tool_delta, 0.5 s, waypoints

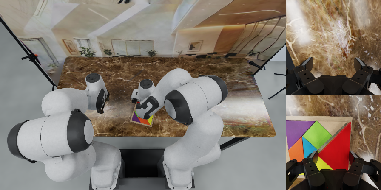R 31 1099 503, 1 100 3, 25 -3 97, 64. L -237 1020 478, 0 100 0, 26 0 97, 85. Camera 1144, 1 88 48, 100 -1 0

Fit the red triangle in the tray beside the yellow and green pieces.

R500498514496500500460 L500500500500500500499
